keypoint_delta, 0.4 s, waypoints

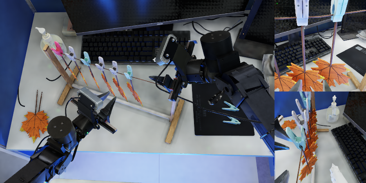R 11 663 334, -83 48 29, 34 2 94, 49. L -130 770 301, 61 17 78, 79 -4 -61, 24. Camera 987, -6 92 38, 100 6 0

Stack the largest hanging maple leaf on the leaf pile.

R469505480487472507492471514 L525497498513464490509461500
